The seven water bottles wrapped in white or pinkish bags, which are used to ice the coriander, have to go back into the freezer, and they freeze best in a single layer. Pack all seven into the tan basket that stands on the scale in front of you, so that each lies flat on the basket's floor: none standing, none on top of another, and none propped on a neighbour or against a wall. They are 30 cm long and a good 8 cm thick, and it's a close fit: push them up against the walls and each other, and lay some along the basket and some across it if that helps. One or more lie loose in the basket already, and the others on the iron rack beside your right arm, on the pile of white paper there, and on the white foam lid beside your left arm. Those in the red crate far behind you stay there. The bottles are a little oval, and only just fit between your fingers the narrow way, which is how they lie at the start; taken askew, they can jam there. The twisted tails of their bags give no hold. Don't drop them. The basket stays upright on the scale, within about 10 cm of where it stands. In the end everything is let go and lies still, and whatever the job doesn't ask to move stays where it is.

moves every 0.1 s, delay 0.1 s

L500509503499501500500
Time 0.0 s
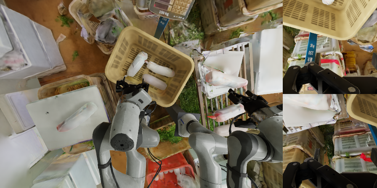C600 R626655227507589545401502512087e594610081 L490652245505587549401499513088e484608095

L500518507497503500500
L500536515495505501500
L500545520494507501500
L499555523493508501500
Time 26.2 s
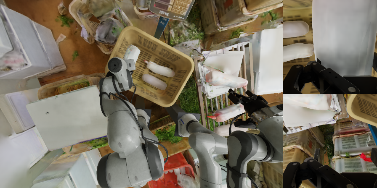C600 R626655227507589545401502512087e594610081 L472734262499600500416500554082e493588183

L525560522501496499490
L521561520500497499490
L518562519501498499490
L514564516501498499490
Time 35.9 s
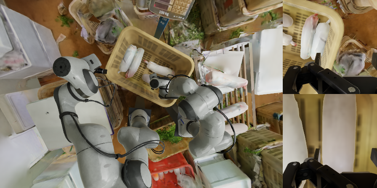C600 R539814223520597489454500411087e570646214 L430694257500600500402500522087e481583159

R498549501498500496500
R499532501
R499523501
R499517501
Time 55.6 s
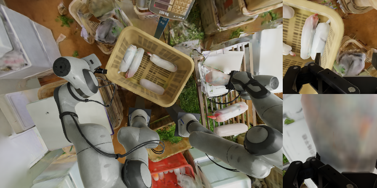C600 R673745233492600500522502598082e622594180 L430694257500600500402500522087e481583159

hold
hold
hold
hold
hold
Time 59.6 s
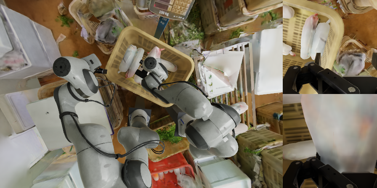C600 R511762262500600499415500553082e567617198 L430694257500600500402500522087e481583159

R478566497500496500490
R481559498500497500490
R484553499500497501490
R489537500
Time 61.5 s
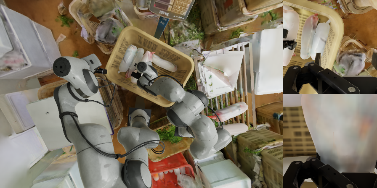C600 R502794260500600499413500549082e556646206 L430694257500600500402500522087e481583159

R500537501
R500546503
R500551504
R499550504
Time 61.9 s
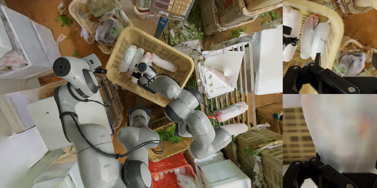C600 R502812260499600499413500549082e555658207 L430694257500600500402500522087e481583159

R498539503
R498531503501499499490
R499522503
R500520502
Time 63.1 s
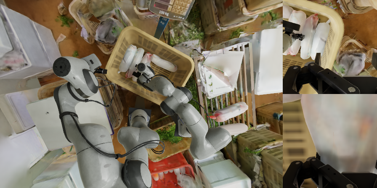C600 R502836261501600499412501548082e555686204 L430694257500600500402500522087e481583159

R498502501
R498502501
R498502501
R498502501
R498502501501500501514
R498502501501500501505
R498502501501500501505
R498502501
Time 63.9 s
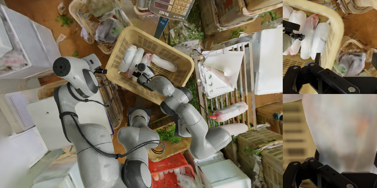C600 R501835261500600499412500548087e555686204 L430694257500600500402500522087e481583159

R500503500
R500503500
R500503500
R500503500
R500503500
R500503500
R500503500
R500503500
R500503500
R500503500
R500503500
R500503500
R500503500
R500503500
R500493500
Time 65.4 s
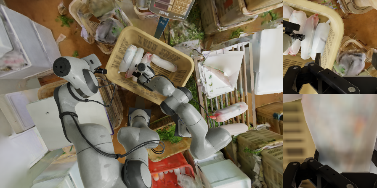C600 R501835261500600499412500548087e555684205 L430694257500600500402500522087e481583159

R500484500
R501470500
R502464498
R504453497
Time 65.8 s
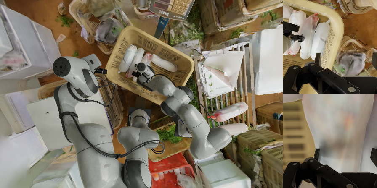C600 R500824262499600500412499548087e554672206 L430694257500600500402500522087e481583159

R506444497
R510436498
R513435498
R516438497
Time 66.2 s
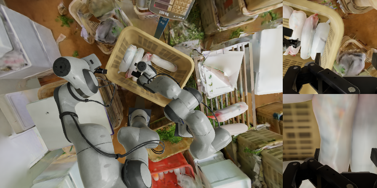C600 R502798263499600500412499548087e557648206 L430694257500600500402500522087e481583159

R517438497
R520438498
R522438499499501499500
R527441499e522450481
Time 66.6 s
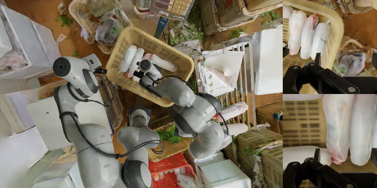C600 R509771263500600500413499549087e564624201 L430694257500600500402500522087e481583159

R531444499e524454478
R539449499499501500500
R545452501
R552459502499502501500
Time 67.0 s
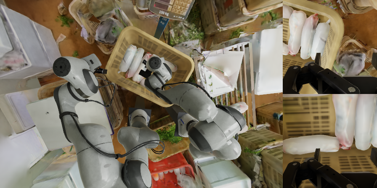C600 R524748264500600500413500550087e575606192 L430694257500600500402500522087e481583159

R553464501
R558473500499501500500
R560477501499502500500
R563483502
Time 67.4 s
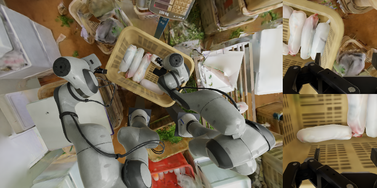C600 R548734265499600499415500553087e588595183 L430694257500600500402500522087e481583159

R565487502500501501500
R565491499499502501500
R565491498499503501500
R564490494499503500500
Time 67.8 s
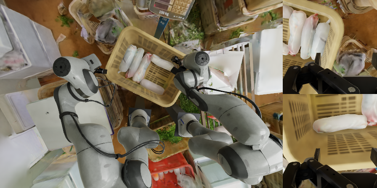C600 R576729265498600499417499556087e597590175 L430694257500600500402500522087e481583159

R563489490500503500500
R562490484500504501500
R562490482499504501500
R561490478499504501500
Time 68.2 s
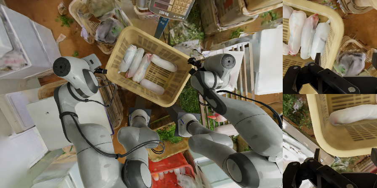C600 R603724259497600499420498560087e603586166 L430694257500600500402500522087e481583159

R559490475499505501500
R557491468500506501500
R556491465500506500500
R553490461499506500500
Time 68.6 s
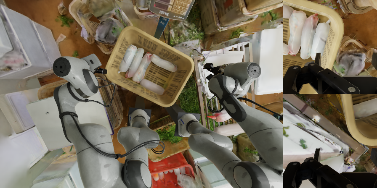C600 R628720246495600499426497567087e607583155 L430694257500600500402500522087e481583159

R551490459499506500500
R549491456499506500500
R547492453499507500500
R545492450499507500500
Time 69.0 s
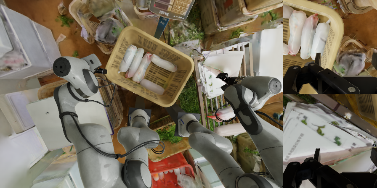C600 R648715228495600498434498575087e608582141 L430694257500600500402500522087e481583159

R544492450500507500500
R542492449500507500500
R542492449500507501500
R543492449499507501500
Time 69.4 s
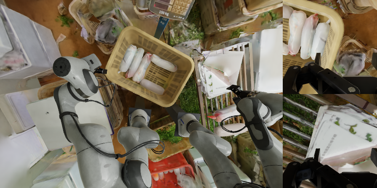C600 R666712206494600500443497582087e606583128 L430694257500600500402500522087e481583159

R543492450499507501500
R543492451499507500500
R543492450499507500500
R543492449499507500500
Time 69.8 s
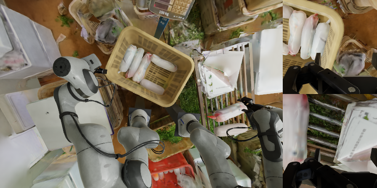C600 R681709187494600500451497587087e604584123 L430694257500600500402500522087e481583159

R543492450499508501500
R539494456499507501500
R535495461499505501500
R523497474499504501500
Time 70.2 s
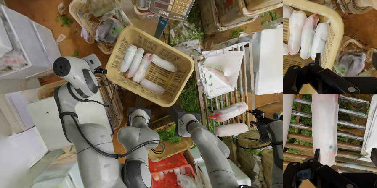C600 R699705165493600501462497592087e605584123 L430694257500600500402500522087e481583159

R516498481
R507500493
R502501497
hold
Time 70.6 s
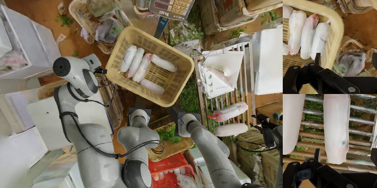C600 R703704161493600501463497593087e607584124 L430694257500600500402500522087e481583159

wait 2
R499511499
R498520499
R497539499
R496549499501499500500
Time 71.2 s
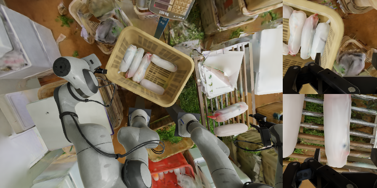C600 R702712160492600500463497593087e612584130 L430694257500600500402500522087e481583159

R496559499
R497562499500499499500
R498556500
R498549500
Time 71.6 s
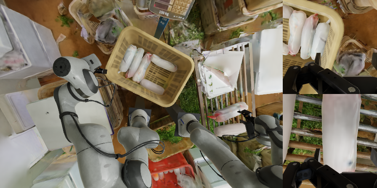C600 R699736159492600500462497592087e624585147 L430694257500600500402500522087e481583159

R500532502
R501523501
R502515500
R500515499
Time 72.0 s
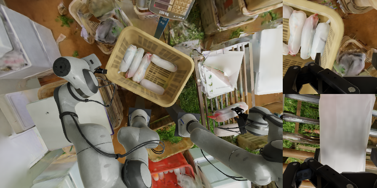C600 R698747160492600501462496592087e633591163 L430694257500600500402500522087e481583159

R500515500
R500515501
R502509500500499500460
R502503499500499500460
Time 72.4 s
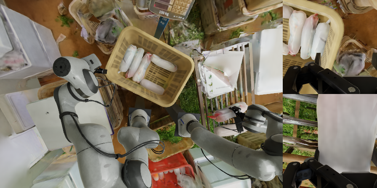C600 R698753160492600500461497592084e637593166 L430694257500600500402500522087e481583159

R502499499500500500460
R502499499500500500460
R502499499500500500460
R502499499500500500460
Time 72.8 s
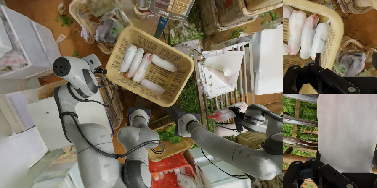C600 R698752160492600500461496592082e637594167 L430694257500600500402500522087e481583159

hold
hold
hold
hold
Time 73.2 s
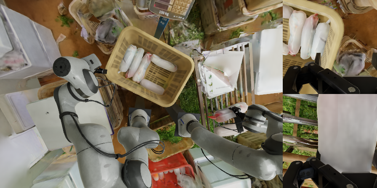C600 R699752160492600500461497592082e636593165 L430694257500600500402500522087e481583159

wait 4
R500490500
R500479500
R498458502
R496446502
R485440511
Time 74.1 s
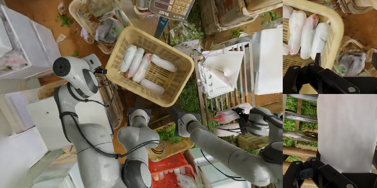C600 R699738161492600500461497592082e626588151 L430694257500600500402500522087e481583159

R476441520500499500490
R462457536499498499490e458499426
R455472545499498498490
R450494548499497500490
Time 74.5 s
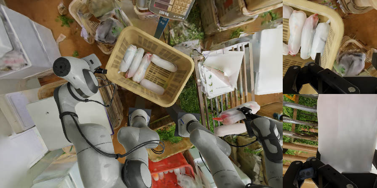C600 R685720174492600501459496591082e610584123 L430694257500600500402500522087e481583159

R453496550499497499490
R454492551501497499490
R452493549
R451494549500498500490
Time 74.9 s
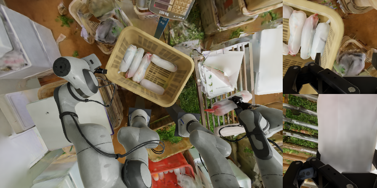C600 R665719195493600500455497589082e607584122 L430694257500600500402500522087e481583159

R452494550500497500490
R452494550500497500490
R452495548500497500490
R449496546500495500490
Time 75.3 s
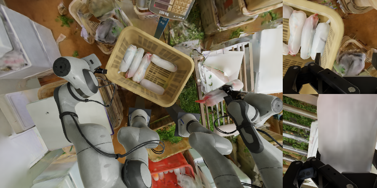C600 R645717216494600499450498587082e609583128 L430694257500600500402500522087e481583159

R445497543501494500490
R443499538501493500490
R441500535500492500490
R438502529500491500490
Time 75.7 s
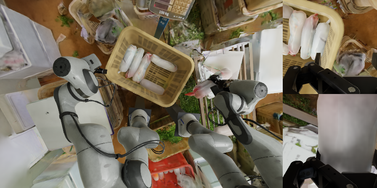C600 R621716232495600499441498580082e608582138 L430694257500600500402500522087e481583159

R436503527500489500490
R434505519500487500490
R433506515500486500490
R432508508501486500490
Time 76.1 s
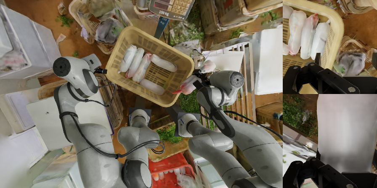C600 R594718241496600498426498567082e604582148 L430694257500600500402500522087e481583159

R432509504501485501490
R432510498500484501490
R433511496500483500490
R433514492500481500490
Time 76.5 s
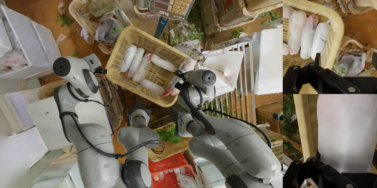C600 R565723241497600497412498547082e597584157 L430694257500600500402500522087e481583159

R434516490500480500490
R440524490500476500490
R443530491501472500490
R457540493501471500490
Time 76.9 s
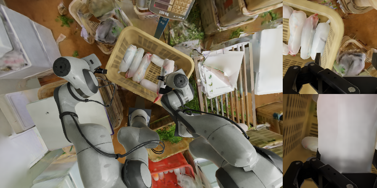C600 R539733236498600497401499511082e588588167 L430694257500600500402500522087e481583159

R468544494501471500490
R485548498501470501490
R491550499501470501490
R503554500501470501490
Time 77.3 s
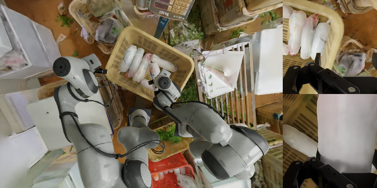C600 R531753234500600497406499466082e578598183 L430694257500600500402500522087e481583159

R510556501501470500490
R519558503501470501490
R521559503501470501490
R519553503501473501490
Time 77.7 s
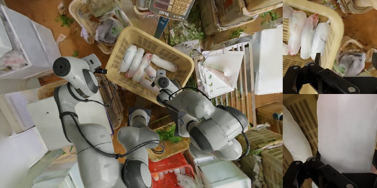C600 R538777233501600498431499428082e572613197 L430694257500600500402500522087e481583159

R516547503501476501490
R509531503502483501490
R506521502501489501490
R501508500501494501490
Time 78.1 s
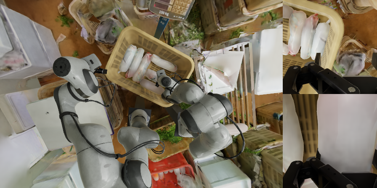C600 R544793234501600499453500412082e569626206 L430694257500600500402500522087e481583159

hold
hold
R500499498
R500499498
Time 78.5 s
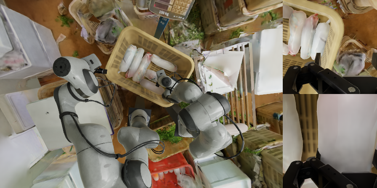C600 R544794234500600500454500411082e568627206 L430694257500600500402500522087e481583159

hold
hold
hold
hold
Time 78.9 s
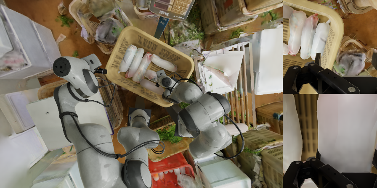C600 R544793234500600500454500411082e568628206 L430694257500600500402500522087e481583159

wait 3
R500508500
R500517500
R499535500
R498546501
R498551501
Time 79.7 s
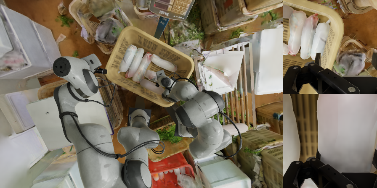C600 R544805233500600499454500411082e565637209 L430694257500600500402500522087e481583159

R498550502
R499539502
R499531502
R499522501
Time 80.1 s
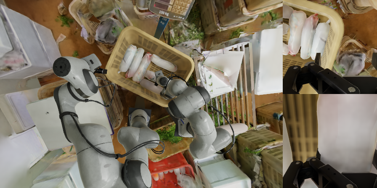C600 R544821233500600500454500411082e561654211 L430694257500600500402500522087e481583159

R499521501
R499521500
R499522500
R498519496
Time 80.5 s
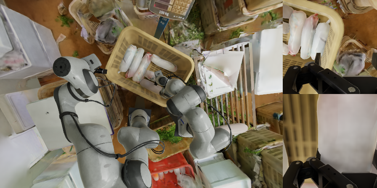C600 R544829234500600500454500411082e560662211 L430694257500600500402500522087e481583159

R496516493
R495510490
R495506491
R498503495500500500514
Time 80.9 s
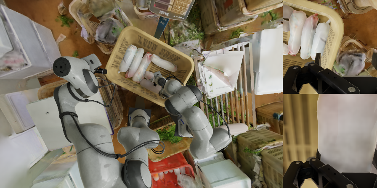C600 R542834230500600500454500411082e559666210 L430694257500600500402500522087e481583159

R500502498500500500506
R501501500500501500506
R501502499
R501503497
